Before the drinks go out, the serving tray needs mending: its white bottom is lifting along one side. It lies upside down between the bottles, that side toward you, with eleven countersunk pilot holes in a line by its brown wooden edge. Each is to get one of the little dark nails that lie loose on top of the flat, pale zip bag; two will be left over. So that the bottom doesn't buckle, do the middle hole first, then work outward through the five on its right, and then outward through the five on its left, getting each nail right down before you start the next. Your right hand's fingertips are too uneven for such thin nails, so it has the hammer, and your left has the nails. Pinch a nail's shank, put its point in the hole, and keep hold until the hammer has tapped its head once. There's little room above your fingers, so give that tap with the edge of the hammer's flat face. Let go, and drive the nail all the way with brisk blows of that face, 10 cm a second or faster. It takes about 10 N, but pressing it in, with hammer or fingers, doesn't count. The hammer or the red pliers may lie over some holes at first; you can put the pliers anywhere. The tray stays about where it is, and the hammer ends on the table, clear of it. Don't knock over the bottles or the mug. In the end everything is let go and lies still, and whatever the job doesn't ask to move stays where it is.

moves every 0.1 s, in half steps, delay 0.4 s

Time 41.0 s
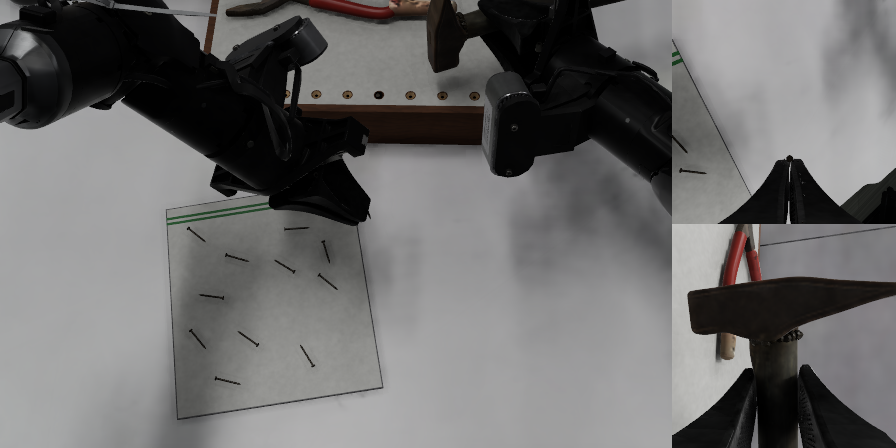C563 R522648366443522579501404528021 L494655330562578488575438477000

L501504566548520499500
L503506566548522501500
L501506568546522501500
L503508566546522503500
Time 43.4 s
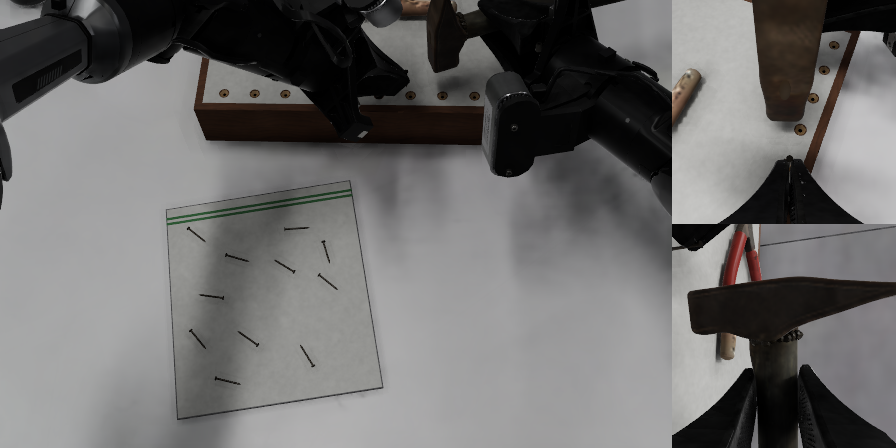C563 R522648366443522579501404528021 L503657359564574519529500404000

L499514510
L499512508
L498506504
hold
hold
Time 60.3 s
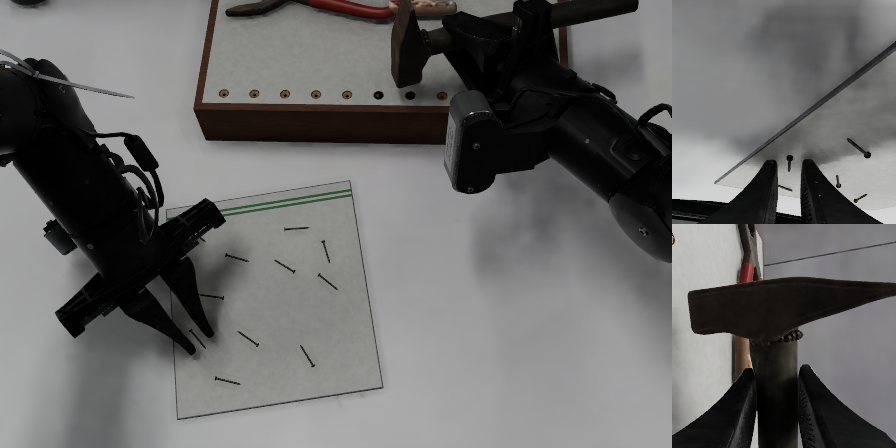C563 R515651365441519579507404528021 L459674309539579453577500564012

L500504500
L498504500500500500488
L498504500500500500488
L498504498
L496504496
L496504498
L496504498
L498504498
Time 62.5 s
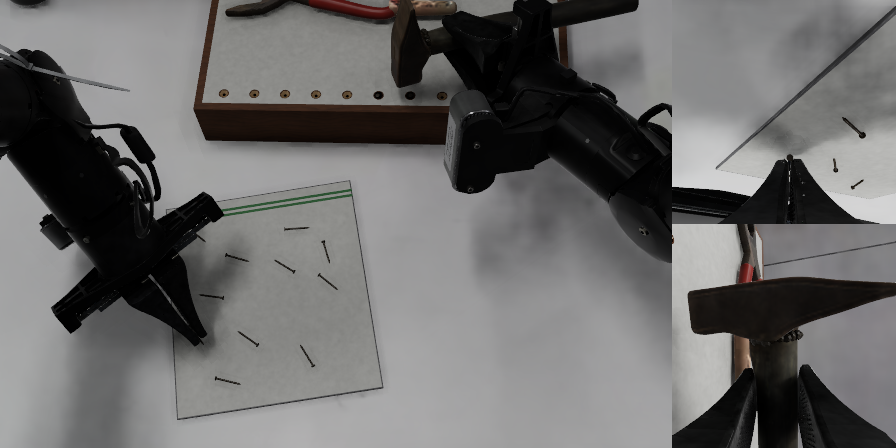C563 R515651365441519579507404528021 L459672309539579452577500564000

hold
R526490500502502498490 L509480507512506495500
R554478500504504496490 L517460515523510490500
R576484501504506494490 L521458519533516484500
R582492502502506494490 L527468516536522477500
R554500500 L531480518536524473500
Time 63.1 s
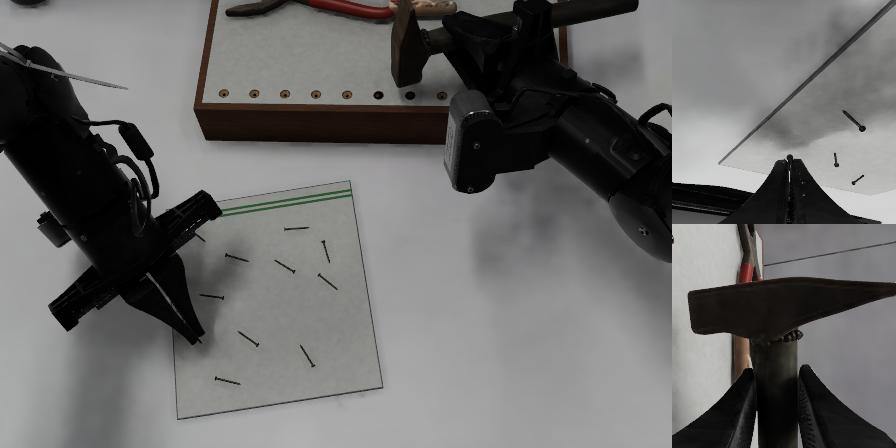C563 R515650365441519579506404528021 L459670310539579453577499563000

R524502498 L534484522536526473500
R502500496 L534486526538526473500
R494496496 L536488527538528475500
R496496496 L536490529540528475500
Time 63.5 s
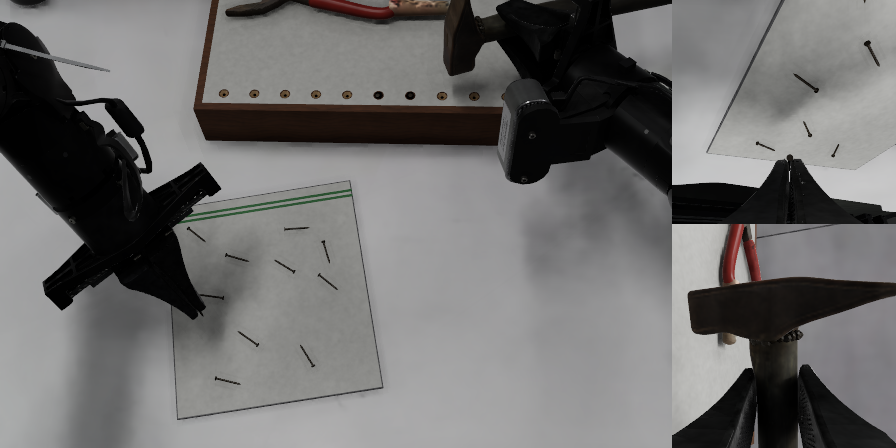C563 R529648365445521581504404527021 L462663313543583464582480553000

R496496496 L538490529540528477500
R496498498 L538490533541528479500
R496498498 L538490533541528479500
L541492535541528481500
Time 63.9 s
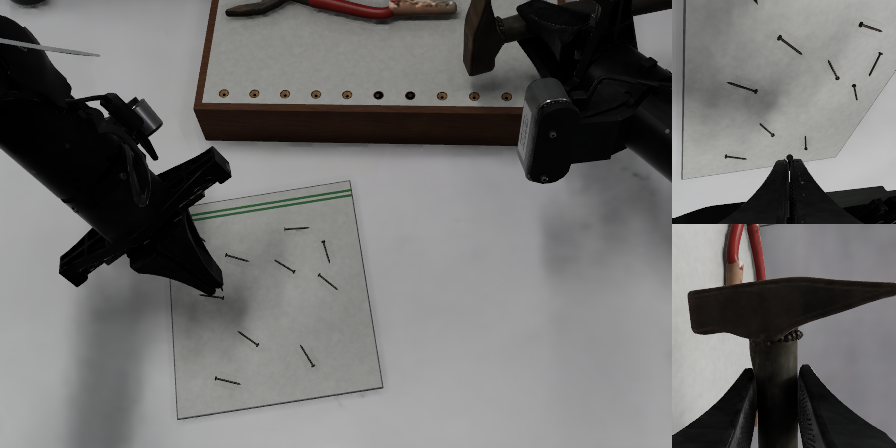C563 R529648365445521581504404528021 L466661318549583473585460534000

L541490541543528481500
L543490545545528483500
L543492545545528483500
L543494545545528485500
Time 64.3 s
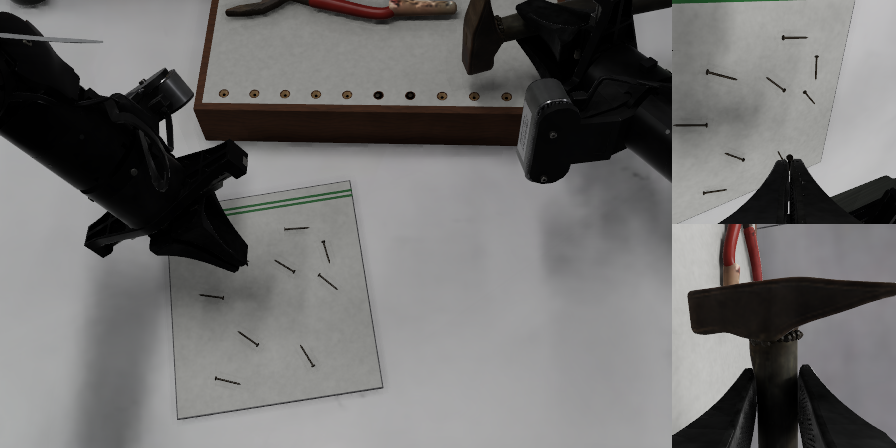C563 R529648365445520581504404527021 L470660321554582480584447513000

L543498545543528487500
L543500547543528487500
L543502547543528489500
L543504547543526489500
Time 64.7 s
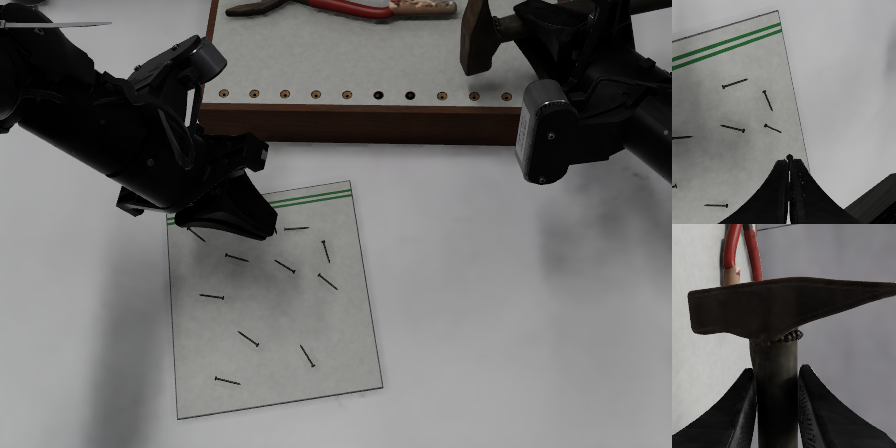C563 R529648365444520581504404527021 L477657328560579491578439483000

L543504547543526491500
L544504549543526491500
L546504549544526493500
L546506549546526495500
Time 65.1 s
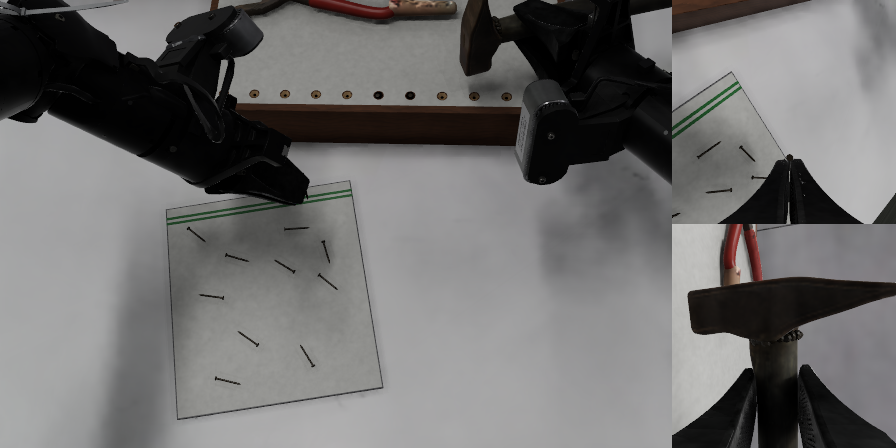C563 R529648365444520581504404527021 L484656335564577498568442456000

L545506547546524495500
L545508547546524495500
L546508549546524497500
L546510549546522499500
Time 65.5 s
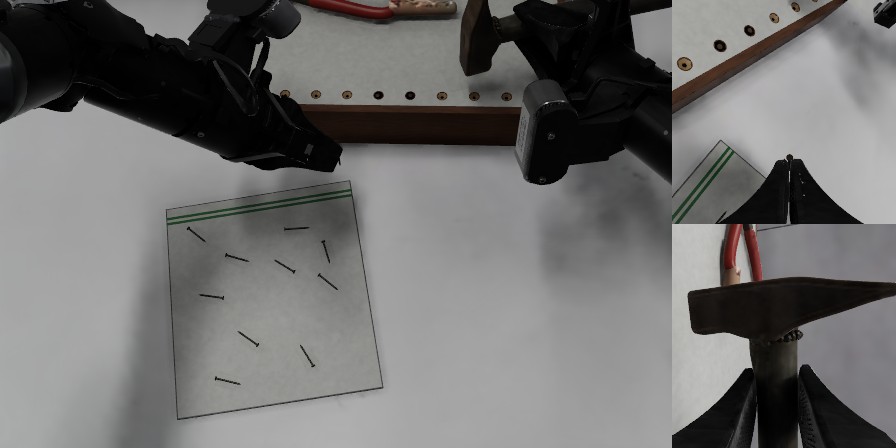C563 R529648365444520581504404527021 L490655342568573505557452433000

L546510549546522499500
L543512545544522501500
L539514541540520501500
L530514532530514502500
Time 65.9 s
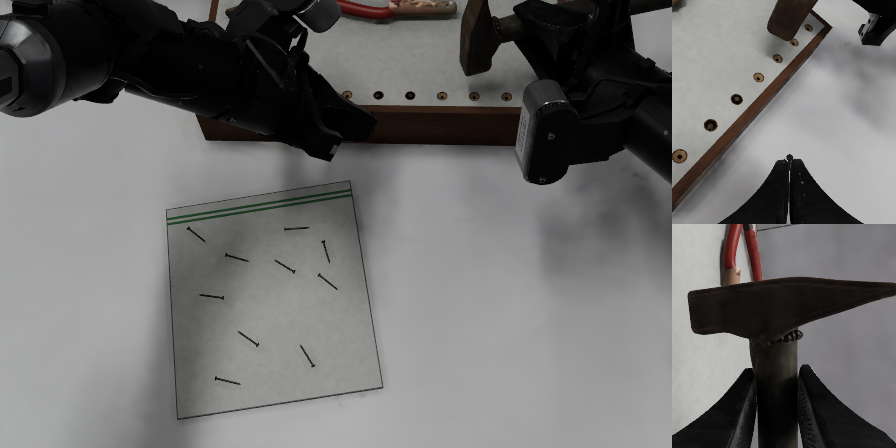C563 R529648365444520581504404527021 L496655348571570512546467417000

L526516526520508501500
L524518520514504501500
L521518519510502501500
L519518517508502501500
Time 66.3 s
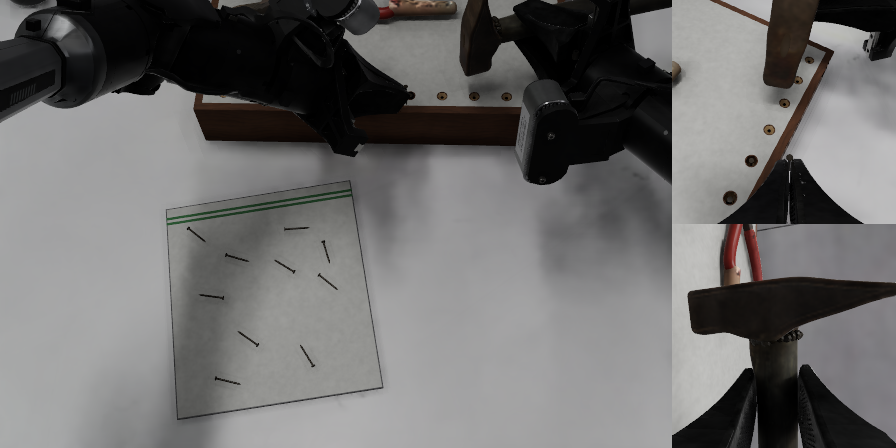C563 R529648365444520581504404527021 L503656355573566518532490406000

L519518517508502499500
L517518515508502499500
L517518515506502500500
L515514513
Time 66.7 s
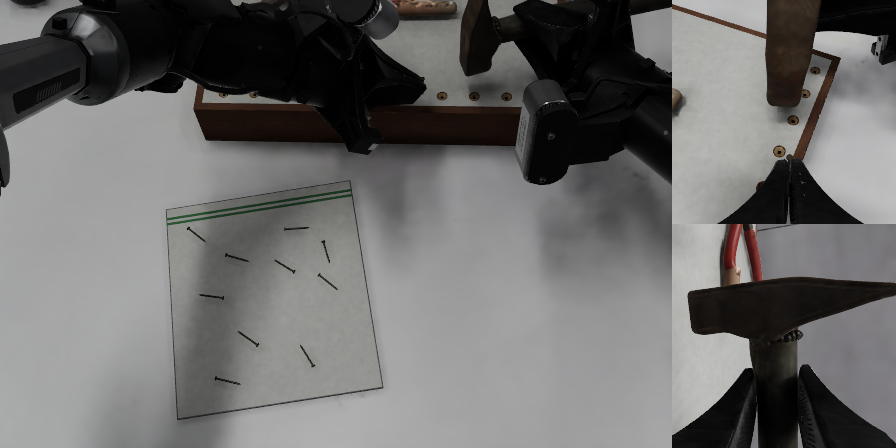C563 R529648365444520581504404527021 L506657357574565520529496404000

L511512509
L506510506
L504512504
L504512504
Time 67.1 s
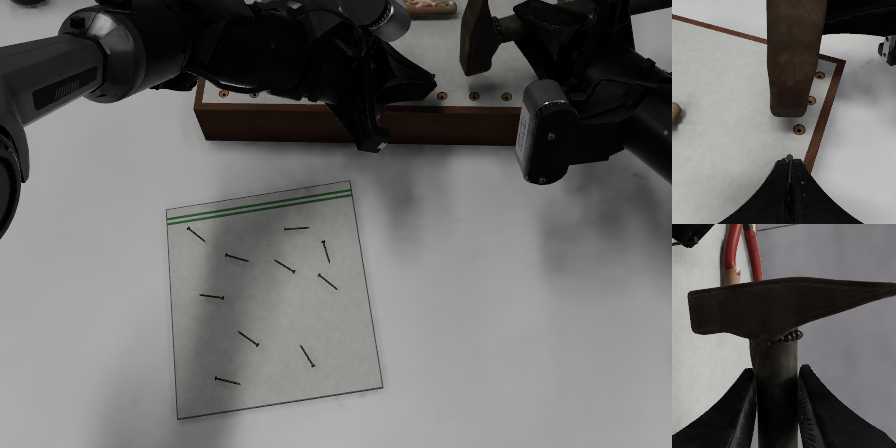C563 R529648365444520581504404527021 L508658359574564520527499404000

L504512504
L504508504
L502504504
hold
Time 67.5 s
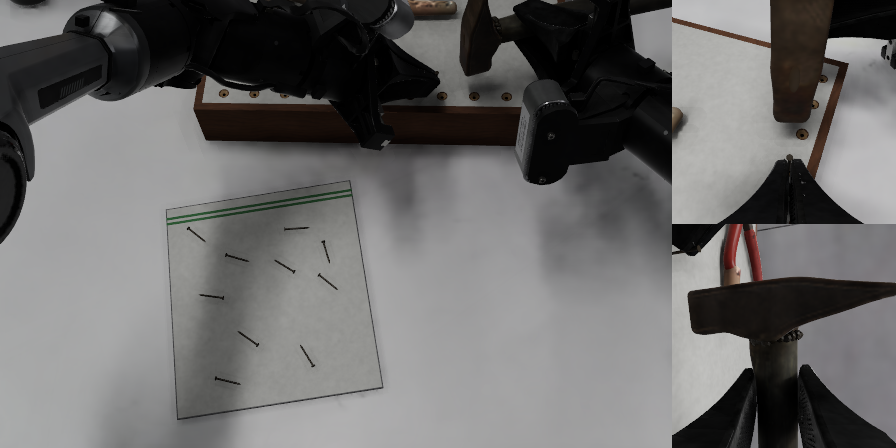C563 R529648365444520581504404527021 L509659359574564520526500404000

hold
hold
hold
L502502496
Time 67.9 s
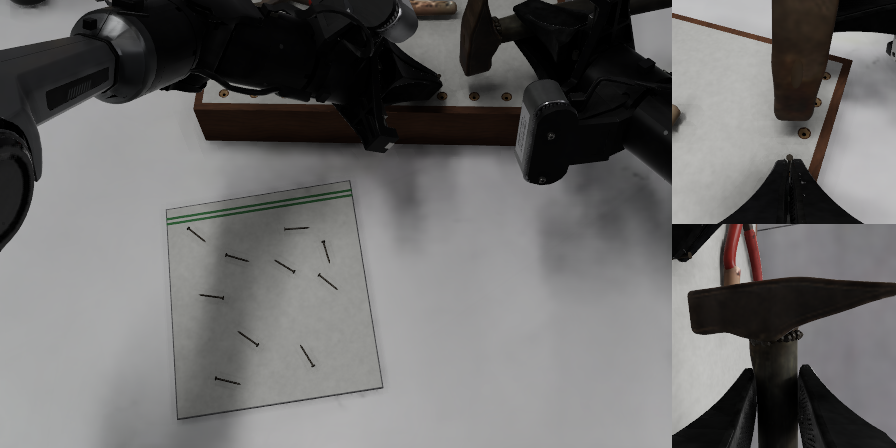C563 R529648365444520581504404527021 L509660360574564521527500404000

L504504494
L504506494
L501510492
L497512492
L495514492
L496514494
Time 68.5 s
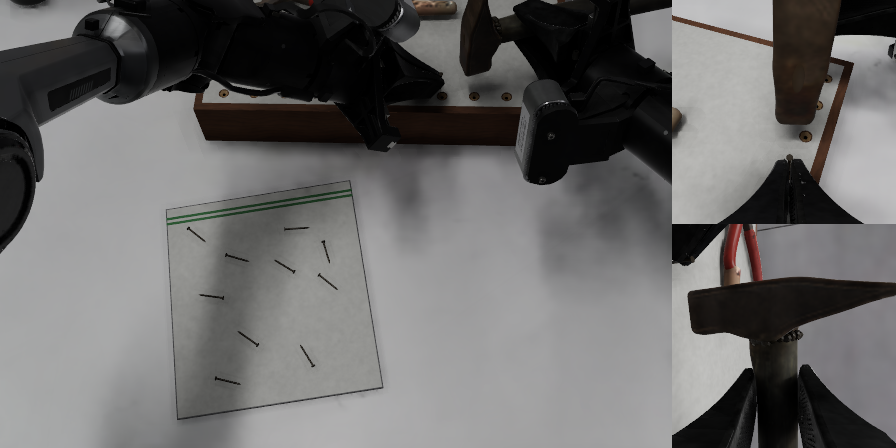C563 R529648365444520581504404527021 L510659360574563521527501404000

L496512494
R500498500 L496514494
R498496500 L496514494
R498494500 L496516494
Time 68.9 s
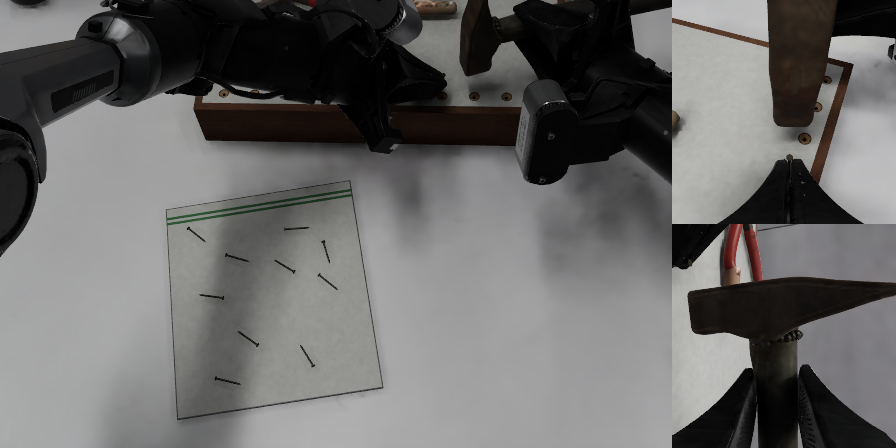C563 R529648365444520581504404527021 L510660360574563521527501404000

R496494498 L496516494
R492492499 L495516492
R492494499 L495514492
R490496499 L495512492
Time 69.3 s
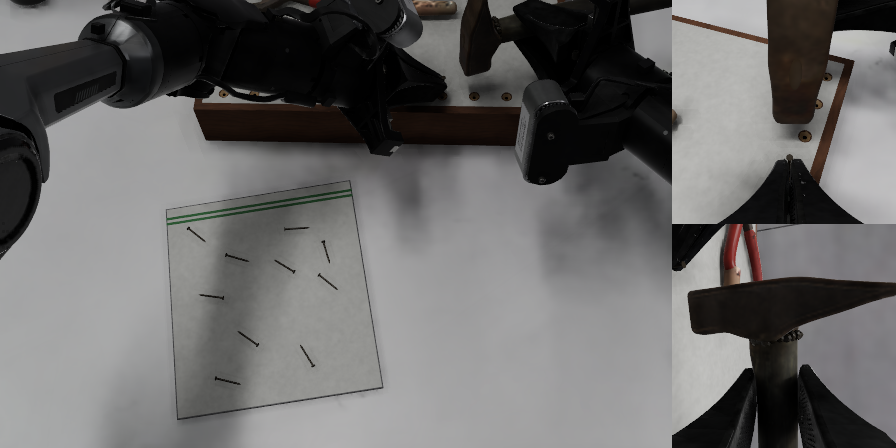C563 R528648365444520581504404527021 L510661360574563521527501404000

R492500499 L495512492
R496504500 L495512492
R496506500 L495512492
R500508502 L493512492
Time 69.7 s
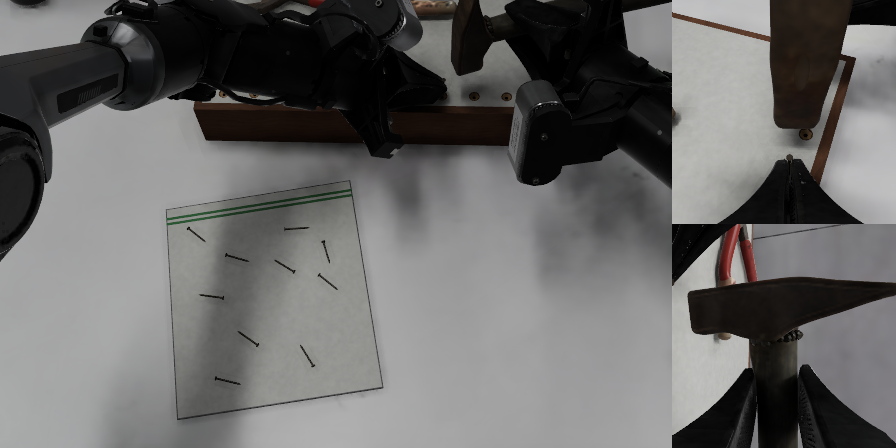C563 R526646364443519580504404526021 L510662360575563522527501404000

R500512502 L493514490
R502512502 L493514488
R504514502 L493512490
R504514502 L493510492
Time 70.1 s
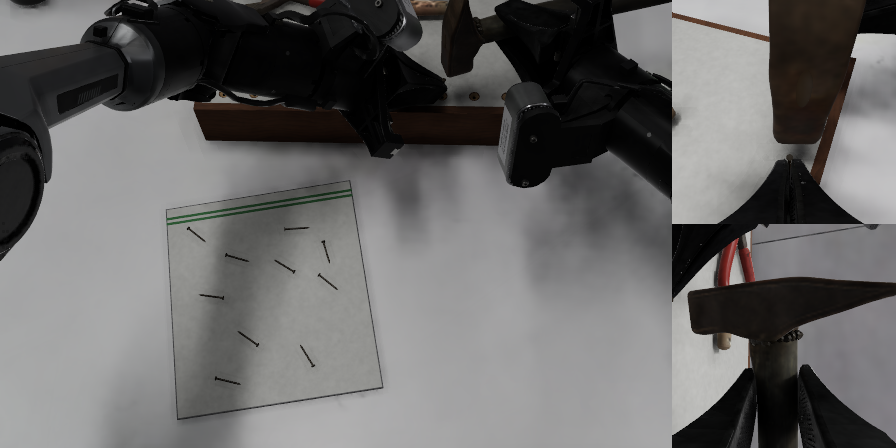C563 R525646363443519580505404526021 L510662360575563522527501404000

R504514502 L493510492
R504512502 L496508494
R504512502 L498508494
R502510502 L498508496
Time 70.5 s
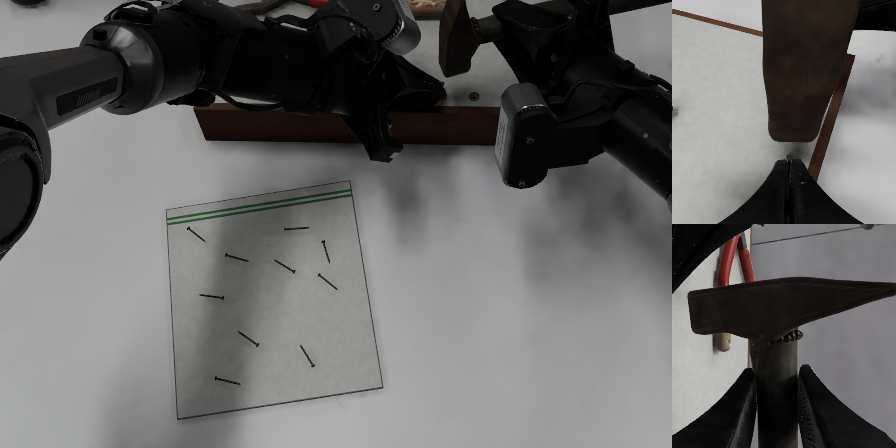C563 R524646363443519580504404526021 L510662360574563522528500404000

R502506502 L498506496
L498506496
L498506496
L498506496
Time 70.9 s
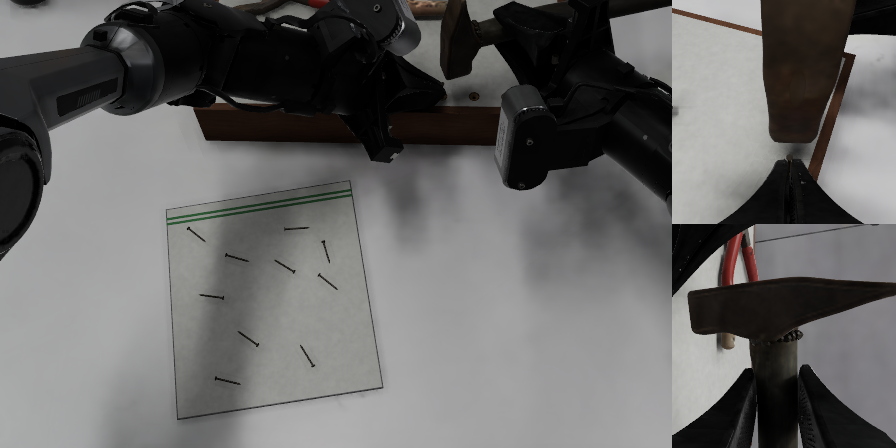C563 R525647364444520580504404527021 L510662360575563522528500404000

L498506496
L498506496
L498504496
L498504498
L498504498
R496474500
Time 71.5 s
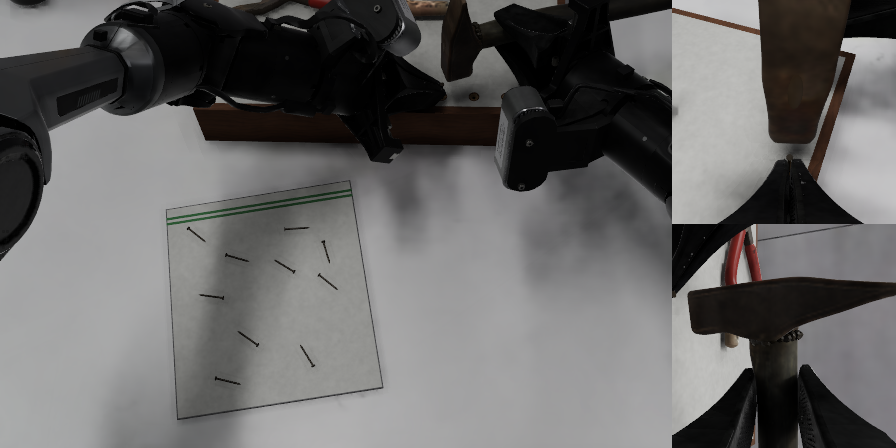C563 R525648364444520581504404527021 L510662359574563522528501404000

R492448501
R492480501
R494518502
R496556502
R498576502
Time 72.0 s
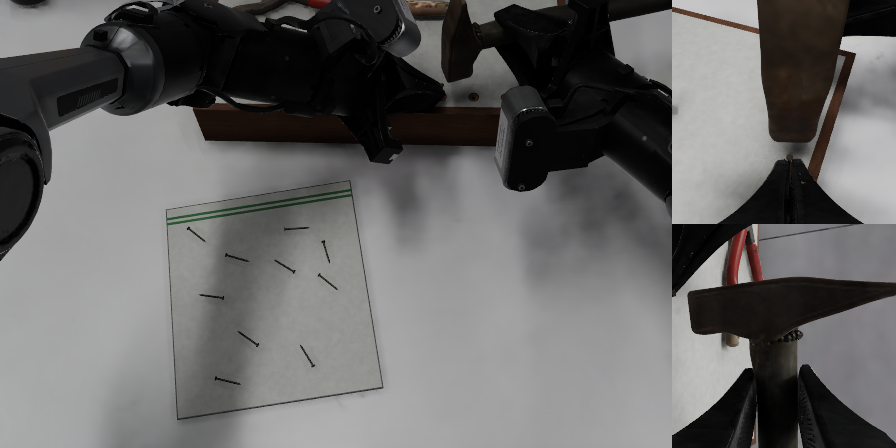C563 R525647363445522580503404528021 L510663359574563522528501404000

R500520502
R500470502
R502448500
R500446500496500506490
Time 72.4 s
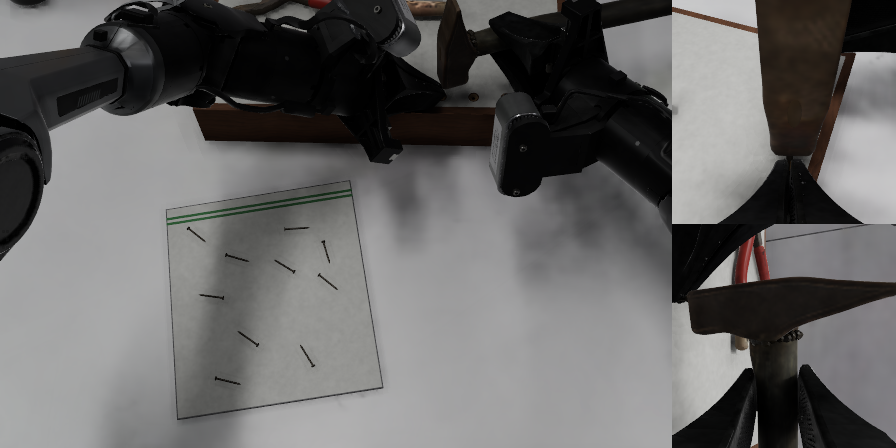C563 R524651363444520581505404527021 L510663359574563522528500404000

R496452500495498520490
R494464500494496529490 L500502498500500500514
R496468500494496532490 L500502498500500500512
R496468502500498524490 L488486495500500500507
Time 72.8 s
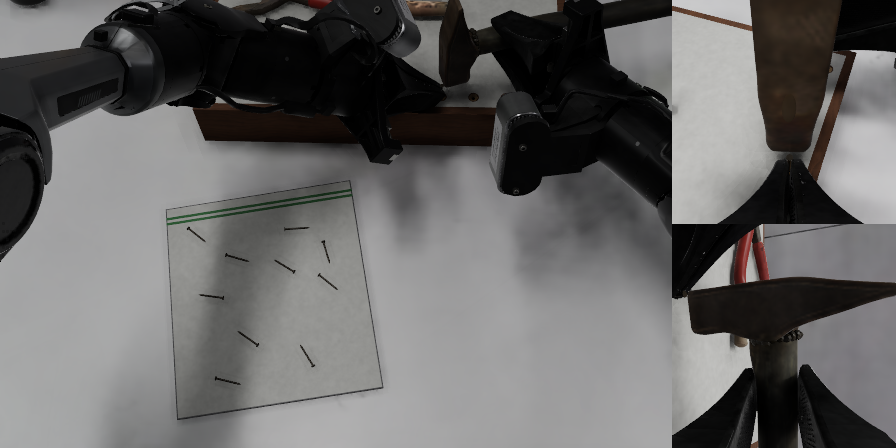C563 R525649364445521581505404528021 L510663359574563522528500404000

R500474504503498514490 L472474498
R496510502507498491490 L459462493496490500500
R492542501512498473490 L451452491490484497500
R488566497517498459490 L453448493477476494500
